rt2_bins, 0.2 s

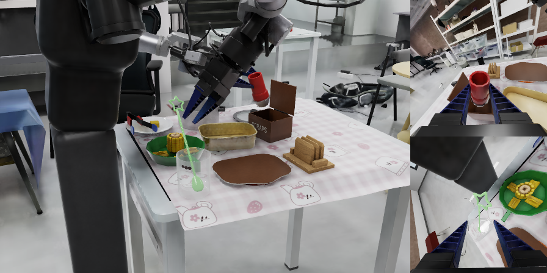R 183 -124 164, -68 8 -73, 61 63 -49, 63. L 468 75 172, 40 -91 -14, -88 -34 -32, 42. Camera -142 -1011 495, 35 86 -37, 93 -38 -1

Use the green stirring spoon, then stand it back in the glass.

0 126 127 125 126 128 128 156 128 128 128 128 128 128 255
